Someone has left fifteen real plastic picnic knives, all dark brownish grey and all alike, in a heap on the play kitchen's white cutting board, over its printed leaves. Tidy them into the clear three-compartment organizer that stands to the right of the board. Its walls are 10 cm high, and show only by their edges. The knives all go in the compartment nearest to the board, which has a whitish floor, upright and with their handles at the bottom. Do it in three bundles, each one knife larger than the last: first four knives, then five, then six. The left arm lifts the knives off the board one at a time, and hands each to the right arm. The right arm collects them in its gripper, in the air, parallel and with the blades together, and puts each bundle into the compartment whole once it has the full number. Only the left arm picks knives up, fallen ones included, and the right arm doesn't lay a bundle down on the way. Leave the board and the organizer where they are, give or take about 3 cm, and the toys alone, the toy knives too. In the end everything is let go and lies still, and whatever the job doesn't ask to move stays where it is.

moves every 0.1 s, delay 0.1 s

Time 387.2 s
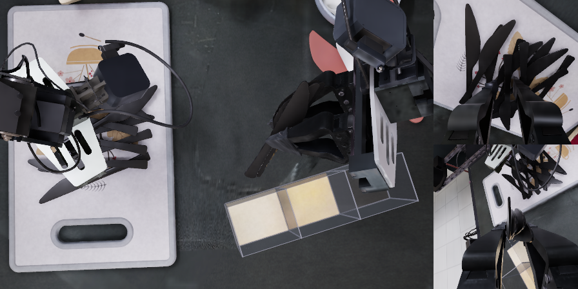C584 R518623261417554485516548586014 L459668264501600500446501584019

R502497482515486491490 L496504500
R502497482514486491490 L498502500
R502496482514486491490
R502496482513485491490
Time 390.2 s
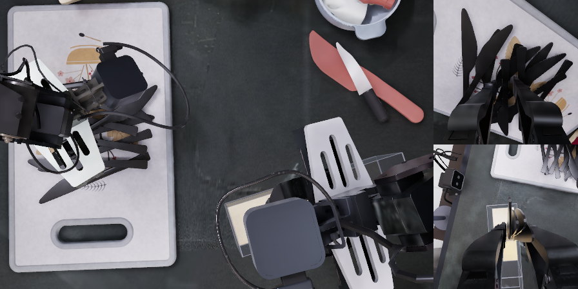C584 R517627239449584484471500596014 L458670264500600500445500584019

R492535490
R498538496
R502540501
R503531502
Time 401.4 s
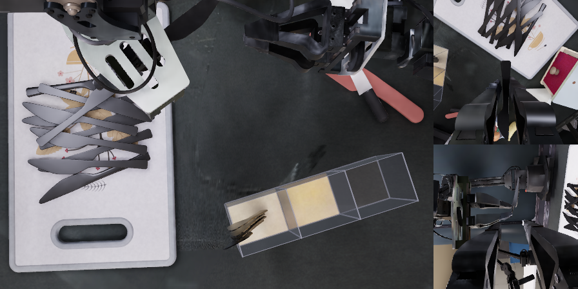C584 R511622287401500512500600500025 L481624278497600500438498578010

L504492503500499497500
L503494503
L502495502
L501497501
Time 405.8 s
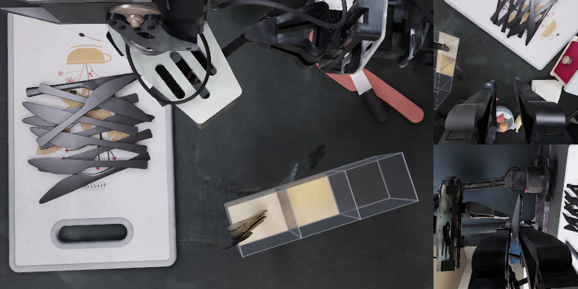C584 R511621287401500512500600500003 L490622276500600500437500578023

L466524491
L467527492
L467529492
L468529492
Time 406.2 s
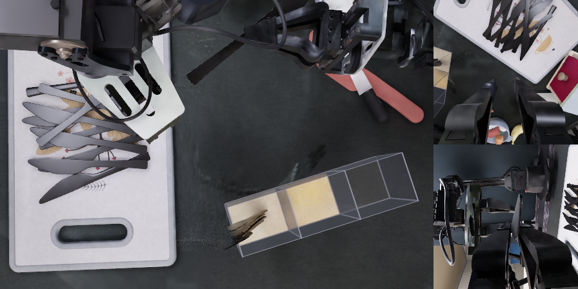C584 R511621287401500512500600500003 L480630273500600500437500578023

L468530492
L468532492
L469531492
L469531492
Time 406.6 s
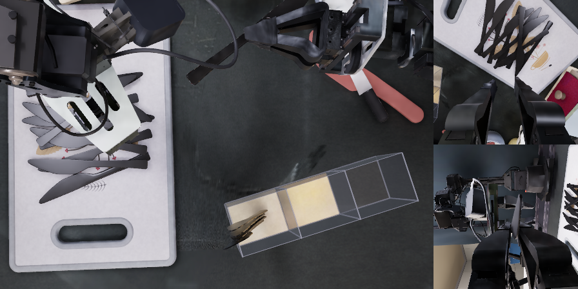C584 R511621287401500512500600500003 L470640271501600500437500578023

L467533493
L468533493500501501500
L469535493
L471536494
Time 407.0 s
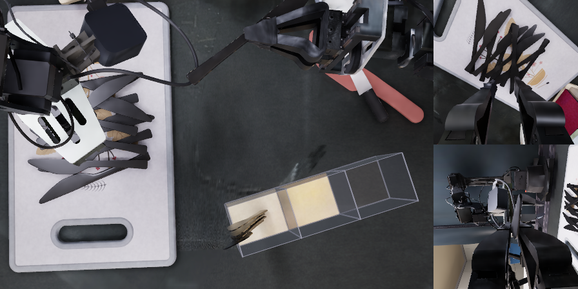C584 R511621287401500512500600500003 L461649269502600500438501579023

L474534495
L480525496
L485523497
L488523498
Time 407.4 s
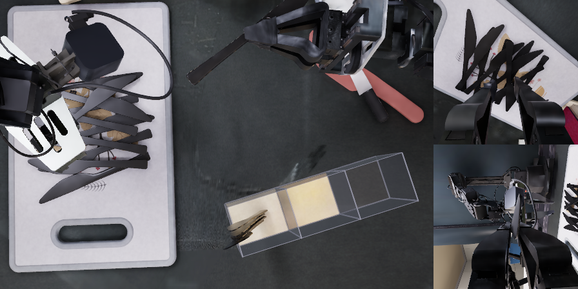C584 R511621287401500512500600500003 L455658268502600500439501579023

L489523499
L489521499500499503500
L489519499500499504500
L490515499500500504500
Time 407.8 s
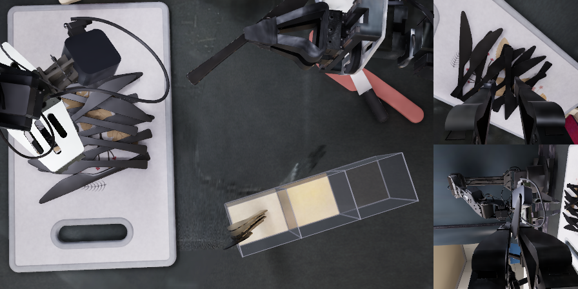C584 R511621287401500512500600500003 L454663267503600500438502579023

L491514499500500503500
L491514499501500503500
L491516499501500503500
L492515500501500503500
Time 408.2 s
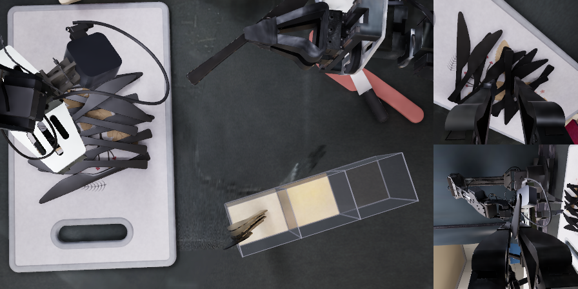C584 R511621287401500512500600500003 L454666267503600500438502579023

L491514500500499503500
L491511500500499504500
L491509500500499504500
L491507501501500503500
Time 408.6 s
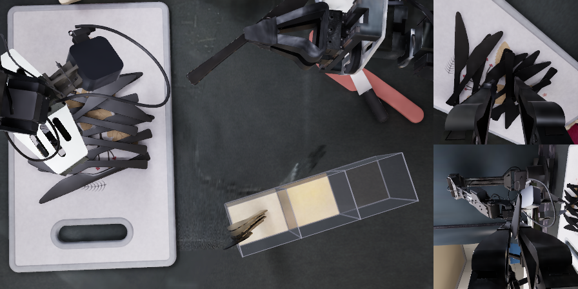C584 R511621287401500512500600500003 L454668267503600500438502579023

L491506500501500503500
L491507501501500503500
L493505500
L495503500
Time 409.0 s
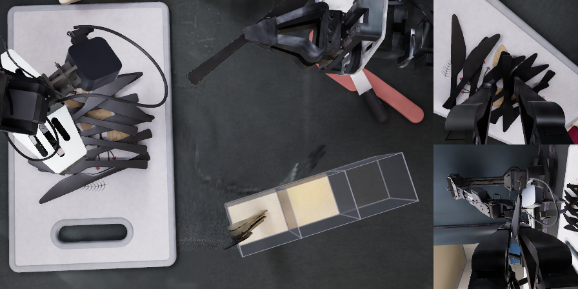C584 R511621287401500512500600500003 L452669267501600500438500579023

L498502500
hold
hold
hold
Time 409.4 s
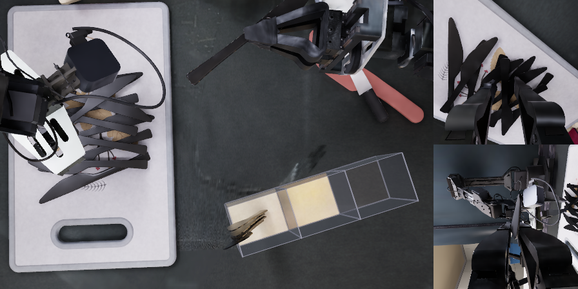C584 R511621287401500512500600500003 L451670267500600501438500579023

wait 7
L500504499
L500509499
L500508499
L500504500
L500501501499499500484
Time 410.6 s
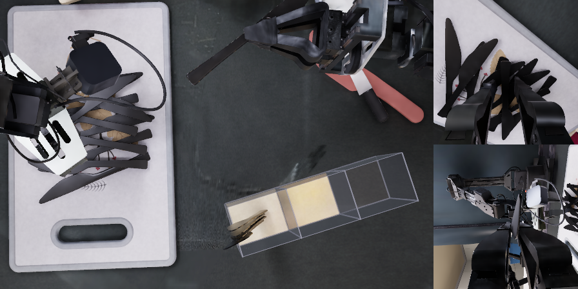C584 R511621287401500512500600500003 L451672267500600501438500579023

L500501501499499500484
L500501500499499500492
hold
hold
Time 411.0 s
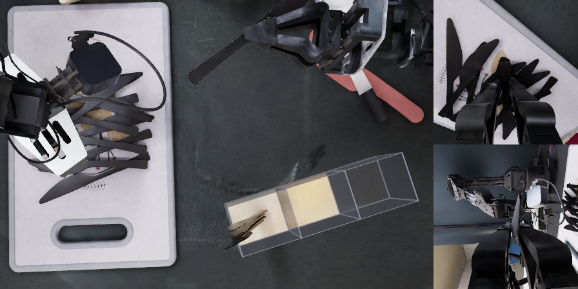C584 R511621287401500512500600500003 L452672266500600500438500579010

hold
L500493501
L499486501
L504472501
L512461501
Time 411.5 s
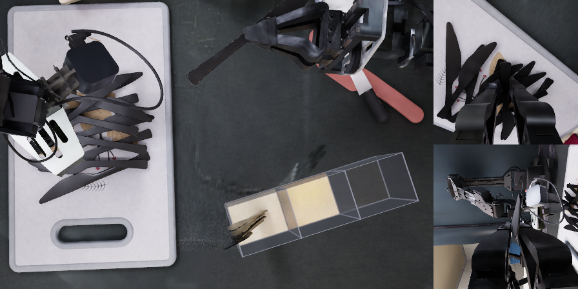C584 R511621287401500512500600500003 L450670267498600500438499578010

L528450503
L539443504
L547439507500499497500
L549440508
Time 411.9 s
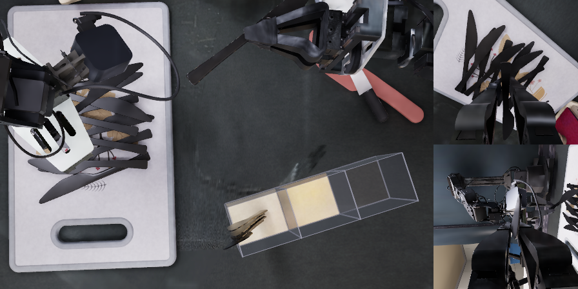C584 R511621287401500512500600500003 L458655267498600500438499578010

L546440513
L543439517
L535442520
L529445521
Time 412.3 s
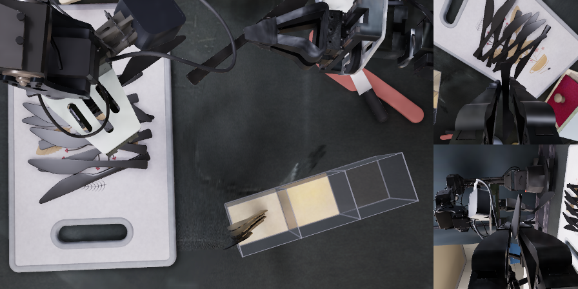C584 R511621287401500512500600500003 L471637272497600499438499578010

L522453518
L518460515
L512473510
L507483505501499497500
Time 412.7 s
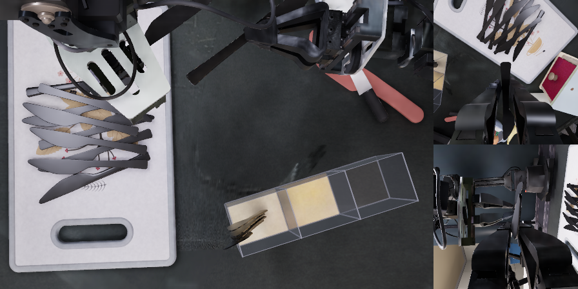C584 R511621287401500512500600500003 L478624277497600499438499578010

L504489502
L504489502
L504489501501500497500
L504490501501500497500
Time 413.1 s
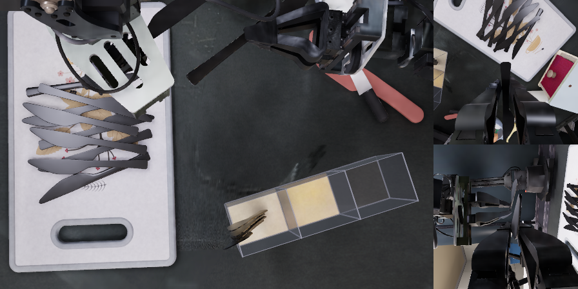C584 R511621287401500512500600500003 L478623278497600500437498578010

L503493500
L502494500
L500496500
L500498500
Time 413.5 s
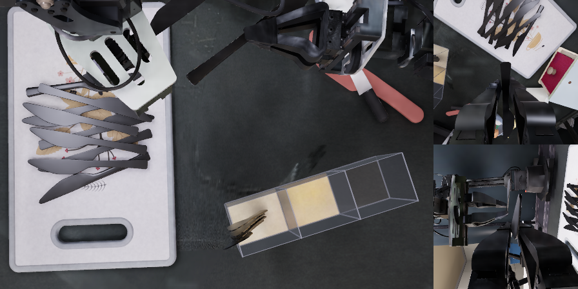C584 R511621287401500512500600500003 L479622278499600500437499578010

L500498499
L499498500
hold
hold
hold
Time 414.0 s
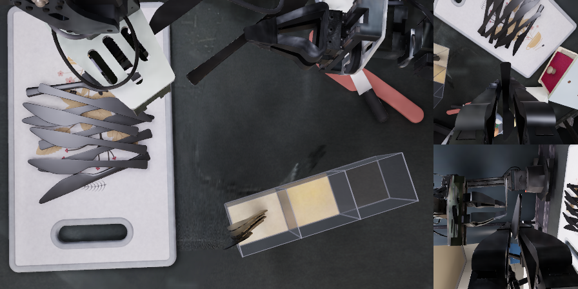C584 R511621287401500512500600500003 L479621279500600501437499578010

hold
hold
R500500501500500500528 L509501499
R499500500500500500528 L517500499
R500500501500500500520 L529503499
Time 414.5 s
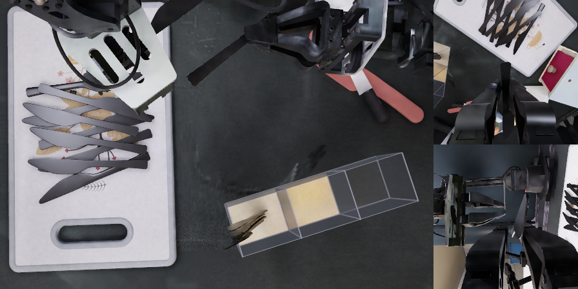C584 R511621287401500512500600500018 L481620279500600501437500578010

L536504499
L541504499
L541504499
L538504499
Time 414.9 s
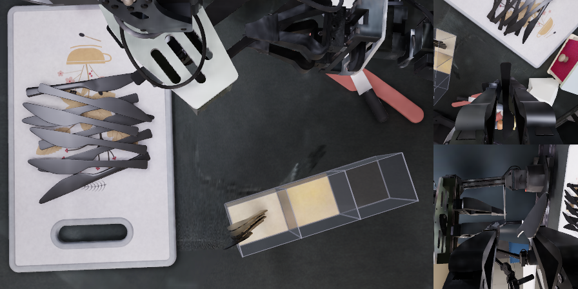C584 R511621286401500512500600500029 L493620279500600501437500578010

L534504499
L525503499
L518502499
R500500500500500500471 L509502499
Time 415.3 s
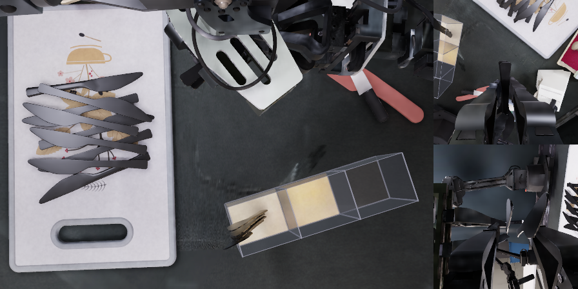C584 R511621286401500511500600500029 L504621279500600501437499577010

R500501501500500500471 L504502499
R500501501500500500484 L502502499
R500501501500500500493
R500501501500500500493
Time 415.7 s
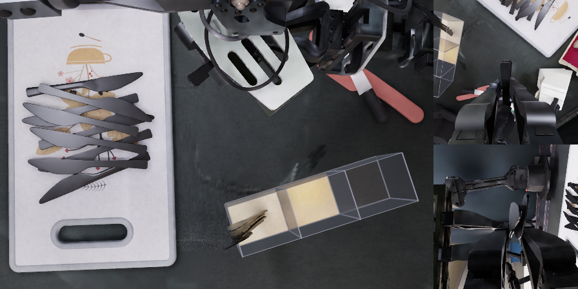C584 R511621286401500511500600500007 L505621279499600501437499577010

R500501500500500500493
L501501499499500500510
L501500500499500499510
L500501500500500500506
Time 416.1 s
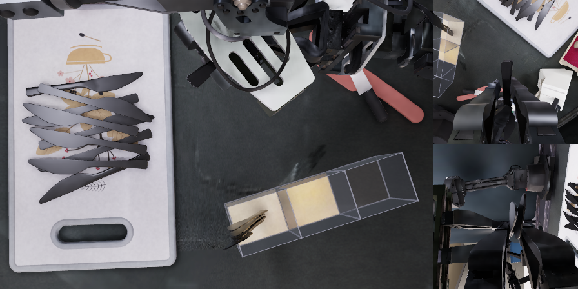C584 R511621286401500511500600500007 L505621278500600500437500577015

hold
L498500501
hold
L497495499
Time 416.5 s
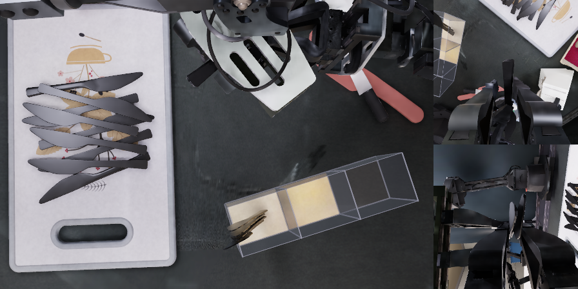C584 R511621287401500511500600500007 L505621278500600500437500577019

L495490498
L484487494
L473485490
L465494488500506498500
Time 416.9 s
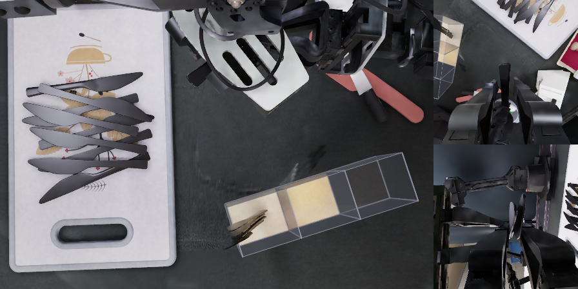C584 R511621287401500511500600500007 L502619278498600500437499577019

L462507489500511499500
L463515492500513500500
L464521495500514500500
L465524497500514500500
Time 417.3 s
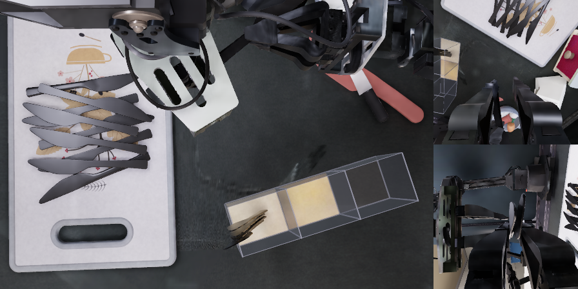C584 R511621287401500511500600500006 L490622275500600501447499585019

L467525498500514500500
L468527499500514500500
L468530501500515500500
L469530502500514501500
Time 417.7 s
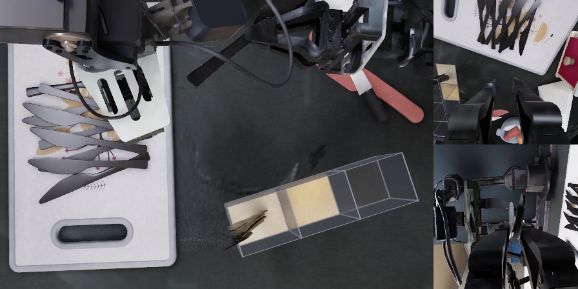C584 R511621287401500511500600500006 L480630275500600501462499593019

L470531503500514501500
L469532504500514501500
L471531504500513501500
L470531506500513501500
